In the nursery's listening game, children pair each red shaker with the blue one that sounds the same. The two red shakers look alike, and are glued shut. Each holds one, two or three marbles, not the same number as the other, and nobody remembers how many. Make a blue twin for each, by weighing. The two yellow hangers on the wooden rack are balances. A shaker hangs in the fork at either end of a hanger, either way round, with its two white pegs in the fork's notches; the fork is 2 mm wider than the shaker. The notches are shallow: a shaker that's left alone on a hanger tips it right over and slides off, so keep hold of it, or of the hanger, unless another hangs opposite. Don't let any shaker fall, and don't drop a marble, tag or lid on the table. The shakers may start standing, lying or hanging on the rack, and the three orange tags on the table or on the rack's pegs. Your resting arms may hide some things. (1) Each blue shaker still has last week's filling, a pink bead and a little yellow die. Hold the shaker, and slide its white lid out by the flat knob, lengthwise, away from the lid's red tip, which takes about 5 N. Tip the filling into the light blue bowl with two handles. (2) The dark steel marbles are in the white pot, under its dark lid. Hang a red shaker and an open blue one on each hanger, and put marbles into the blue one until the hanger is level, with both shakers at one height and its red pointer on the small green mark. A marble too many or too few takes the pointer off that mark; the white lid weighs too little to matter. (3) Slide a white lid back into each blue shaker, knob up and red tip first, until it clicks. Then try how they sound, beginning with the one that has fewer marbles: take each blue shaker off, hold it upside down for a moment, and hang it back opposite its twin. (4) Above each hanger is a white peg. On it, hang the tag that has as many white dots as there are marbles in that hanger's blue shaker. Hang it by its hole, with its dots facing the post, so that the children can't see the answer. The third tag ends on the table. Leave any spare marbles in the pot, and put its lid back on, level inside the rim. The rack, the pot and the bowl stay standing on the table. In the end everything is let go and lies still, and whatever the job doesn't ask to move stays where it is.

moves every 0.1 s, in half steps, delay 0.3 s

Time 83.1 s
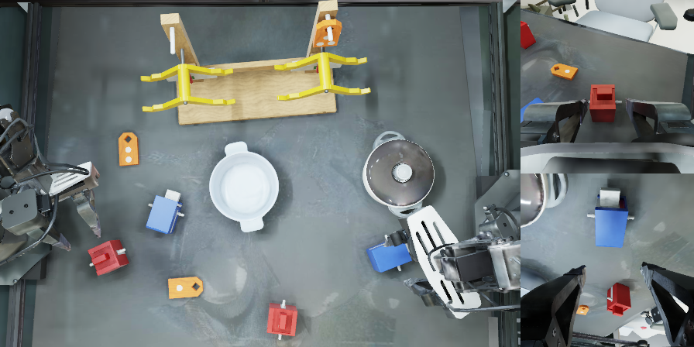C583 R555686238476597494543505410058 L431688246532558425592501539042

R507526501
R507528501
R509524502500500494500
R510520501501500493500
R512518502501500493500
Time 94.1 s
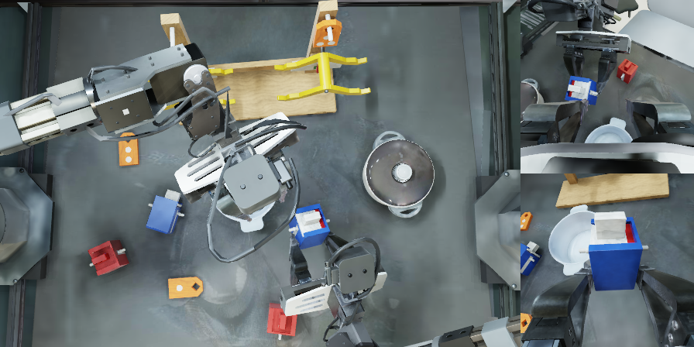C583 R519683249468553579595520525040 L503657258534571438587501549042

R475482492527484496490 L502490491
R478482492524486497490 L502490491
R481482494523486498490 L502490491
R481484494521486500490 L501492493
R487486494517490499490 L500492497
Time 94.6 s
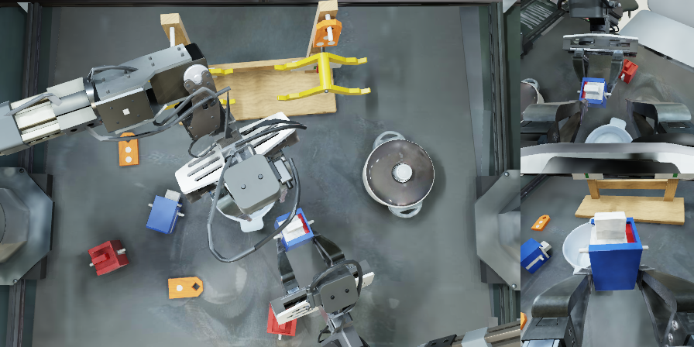C583 R514682249461540583592511538040 L503657258534571438587501549042

R488488495518490497490 L498492499
R487488497520488498490 L498492499
R491486495516490500490 L498492499
R497486495510494501490 L498492499
R500486494 L498492499
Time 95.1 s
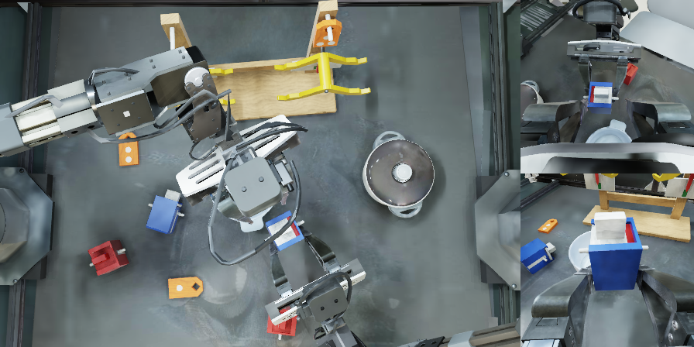C583 R511682250456529585589502545040 L504657257534570438587501549042

R501486496 L498492499
R500486494 L498492499
R501486496 L498492499
R500486494 L498494499
R500486494 L500494500
R500486494 L498494499
R500484494 L500496500
R500484494 L498496499
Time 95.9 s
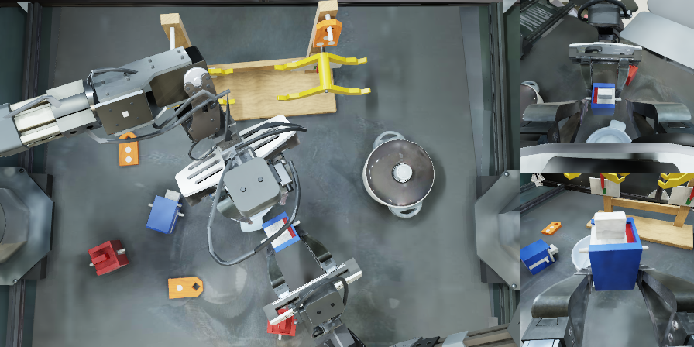C583 R510683250455526585588499547040 L504656257535570438587501549042

R501486496 L500496500
R501490496 L500494500
R501490498 L500494500
R503492500 L500494500
R503492500 L500494500
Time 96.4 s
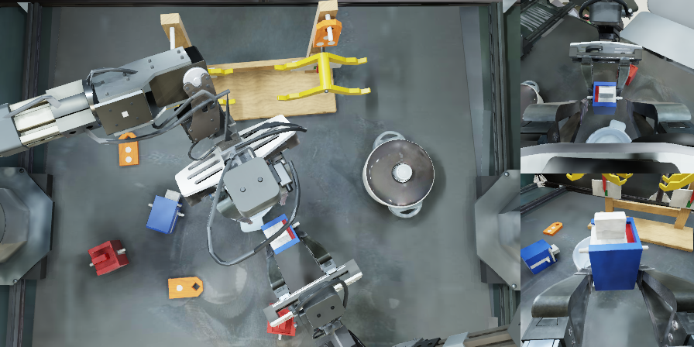C583 R509682249454525585588498548040 L504656257535570438587501549042

R502492501 L500494500
R502492501 L500494500
R502492501 L500494500
R502490501 L500494500
R502494501
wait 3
L504508495501502498500
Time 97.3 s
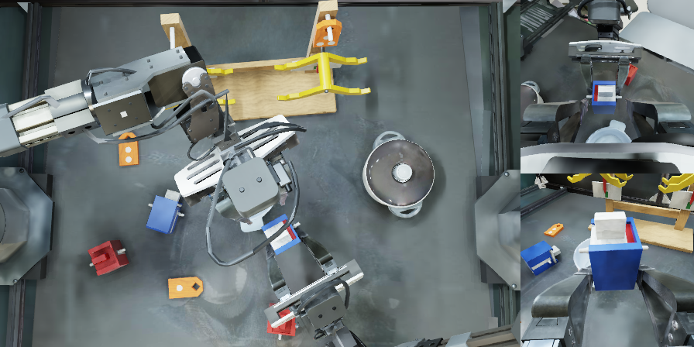C583 R510681249453524585588499548040 L504656257535570438587501549042

L509518492
L512526486504502498500
L513536482
L512544476
L511546478
L510544482
L509540487
L508538488
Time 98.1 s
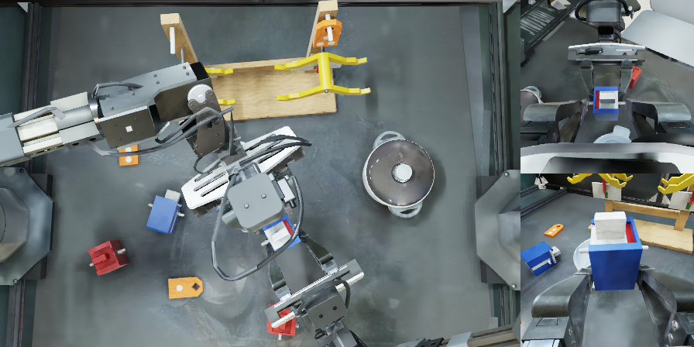C583 R510681249453524585588499548040 L506658253536570439587497549042

L506536490
L505536488
L502532491
L502532491
L504532493
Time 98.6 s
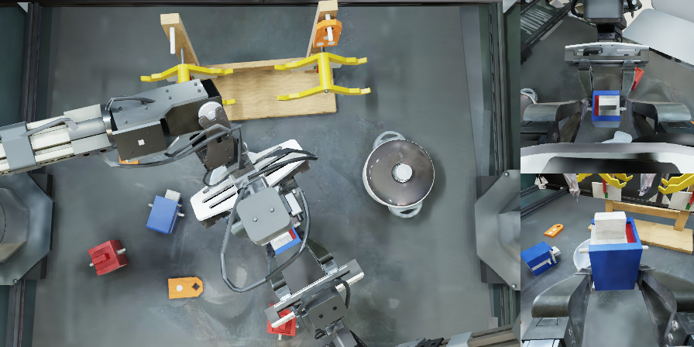C583 R510681249453524585588499548040 L508662250536570439587497549042

L502532491
L500528494
L498526499
L500522500
L500522500
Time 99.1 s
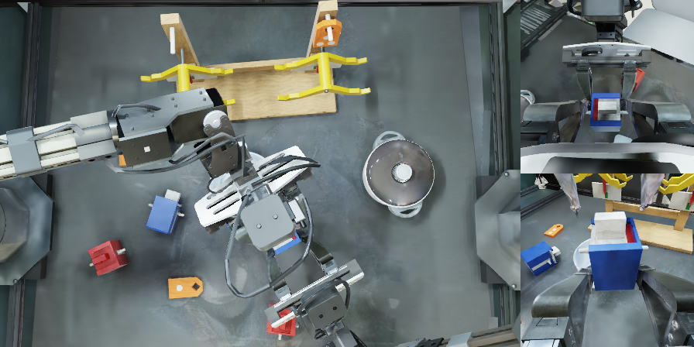C583 R510681249453524585588499548040 L509664249536570439587497549042

L500522500
L500522500
L500522500
L498518499
L498514499
L498514499
L498514499
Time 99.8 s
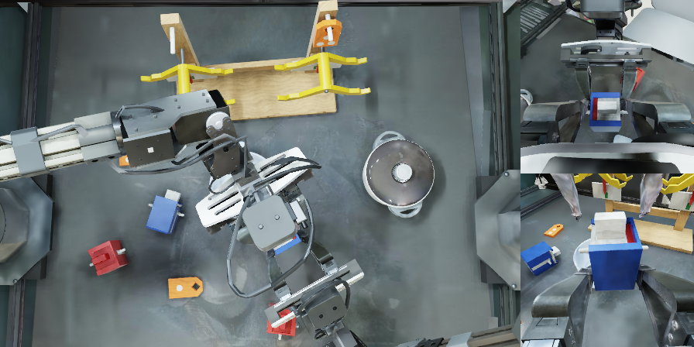C583 R510681249453524585588499548040 L509665248536570439587498549042

L498514499
L498514499
L498510499
L499506502
hold
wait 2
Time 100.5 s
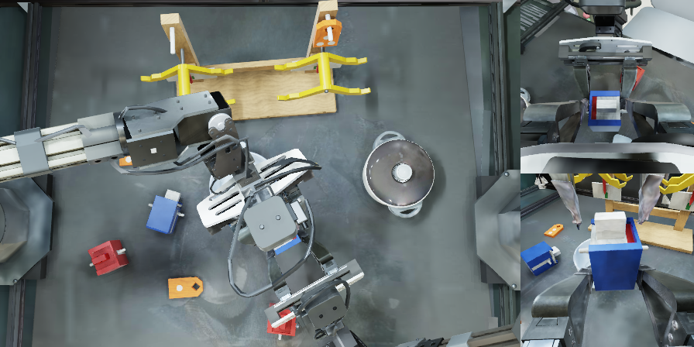C583 R510681249453524585588499548040 L509666248535571439587499549042

hold
L499502502500500500460
L499502502500500500460
L502500501500500500473
L502500501500500500478
L502500501500500500478
L502500501500500500478
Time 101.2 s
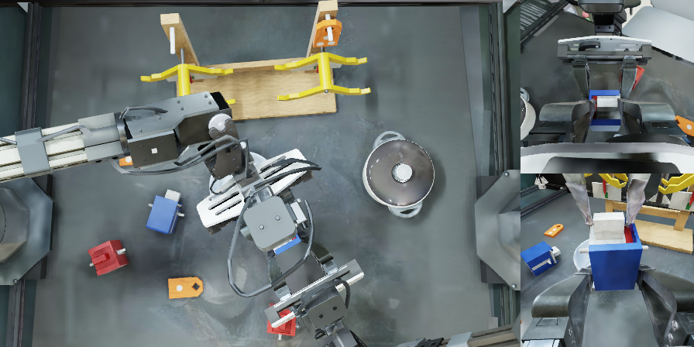C583 R510681249453524585588499548040 L509667248535571439588499548023

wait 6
L497500500
L491500498
L490500497
L487498494
L476496488
L467498483
L458498478
L457498477
L457500477
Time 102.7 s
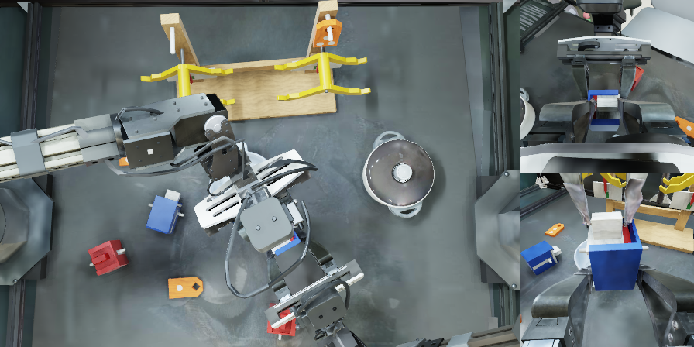C583 R510681249453524585587499549040 L507667247536570438587499549023

L458498475
L458498475
L460494476
L468486478502494494490
L479484482506488490490
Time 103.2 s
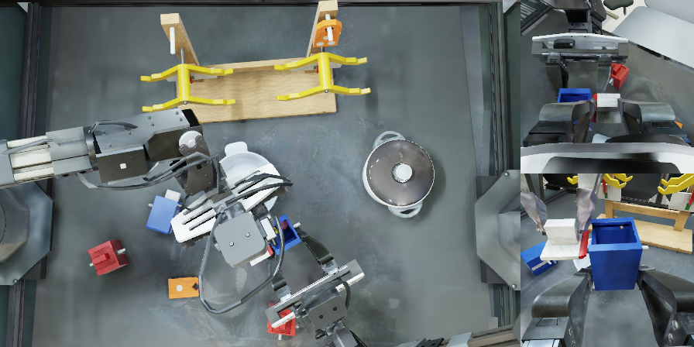C583 R510681249454524585588499548040 L499668243534571438588500548023

L479488472506484484490
L477492462506482481490
L474504447503486481490
L474516438501492483490
L475526437498496487490
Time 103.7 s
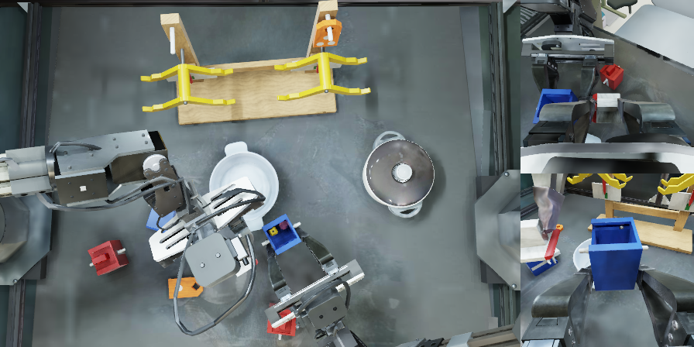C583 R510681249453524585588499548040 L495668240541571443585494553023

L475534437496498492490
L474538441495500496490
L474540444494502500490
L472542447495504503490
L469550447496504507490
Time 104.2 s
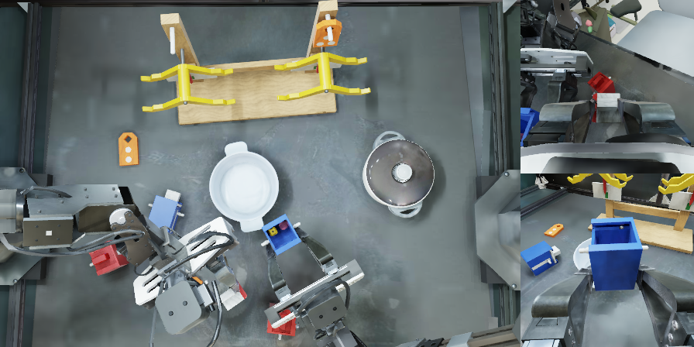C583 R510681249453524585587499548040 L490673226552566445581484557023

R494500519502506504490 L467556449497504510490
R492498538504510508490 L466558447498506512490
R486500559508510512490 L463560451498506512490
R480502573511510512490 L461560454498506512490
R476504574516502509490 L459560455498504514490
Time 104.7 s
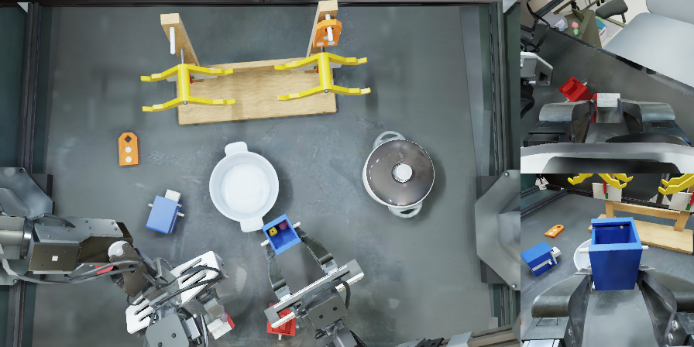C583 R509680250454523585588500548040 L484682214548565441583487554023

R475504573519494506490 L458560457498504514490
R472506560520484501490 L457558458500506516490
R474510546518478497490 L459552462501506514490
R481514531514482496490 L467540474501504511490
R486514525510484501490 L479536488500502506490
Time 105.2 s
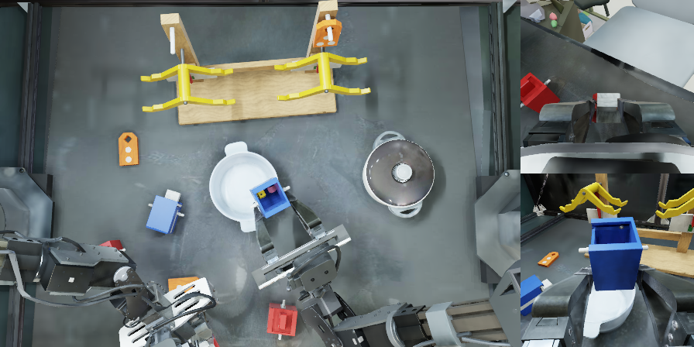C583 R504678265453511588588503547040 L477693204541568438586494551023

R489512522509486505490 L485538496
R494514516506492502490 L489530501
R500514513 L489528501
R502514507 L489526501
R503516503 L489526501
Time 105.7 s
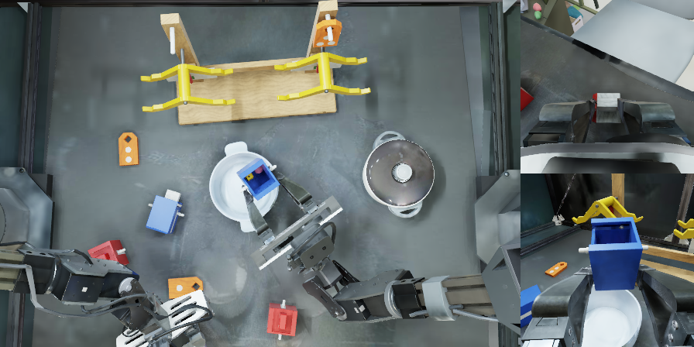C583 R500677271442502581581501558040 L474700200537569438587498549023

R505516504 L489522501
R505514504 L489522501
R505514504 L489522501
R505514504 L489522501
R502514504 L486522501
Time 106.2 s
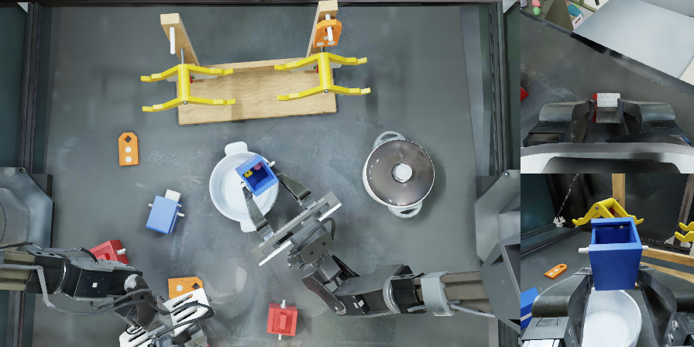C583 R500677272441501581581501559040 L474704200537569438587498549023

R502512504 L487516500
R503508503 L489512501
R502506501 L487510500
R502506501 L487508500
R502506501 L487508500
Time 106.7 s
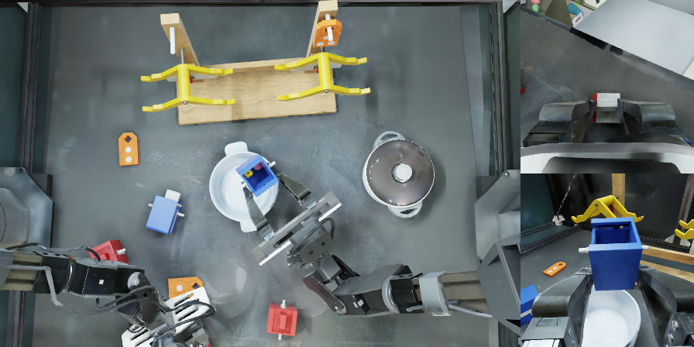C583 R500679272441501581581500559040 L474707200537569438587498549023

R502504501 L487508500
R502504501 L487508500
R502504501 L487508500
R502504501 L487508500
L490506499
L493504499
L497502500
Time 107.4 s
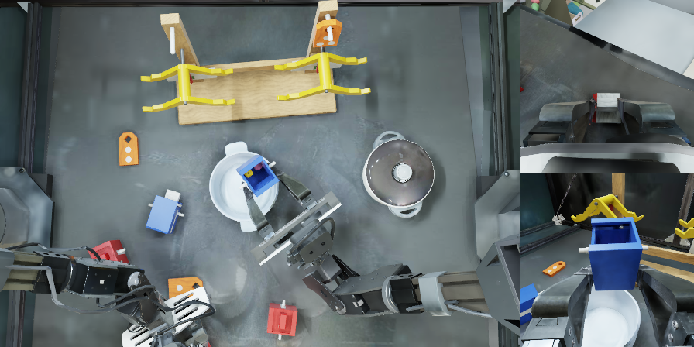C583 R500679272441501581581500559040 L474707200536569438587498549023

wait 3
R500500500526500467490 L497500500499500502520
R500500500550500435490 L497500500500500500520
R500500500564500415490 L499500502500500500515
R498498499565500414490
R497496497565500414490 L498494506
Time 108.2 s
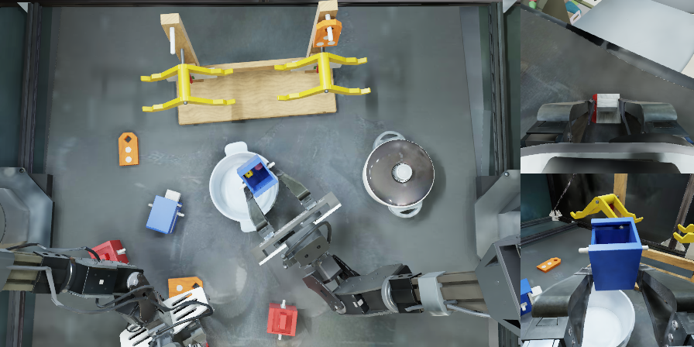C583 R501679273441501581580484558040 L473708200536570438587499549032

R494496498565502414490 L495488512
R493494496564502415490 L490474521
R494496498564500415490 L490460531
R495494496564500415490 L489454535
R494496495564500415490 L489454538
